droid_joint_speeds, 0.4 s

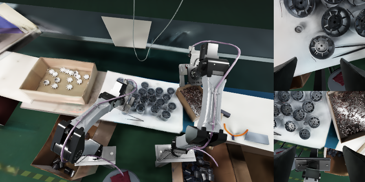R joints -10 85 111 -87 -5 -10, 273 -270 313, 49 0 -87, 2 -100 1, 87. L joints -30 78 52 -35 1 1, 261 78 94, 42 -26 -87, -52 -85 1, 80. Camera -132 18 927, 51 -3 -86, -4 -100 2

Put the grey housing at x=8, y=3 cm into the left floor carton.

[0.00, 0.00, 0.00, 0.00, 0.00, 0.00, 0.00, -0.01, 0.05, -0.05, 0.09, -0.01, -0.01, 0.07]
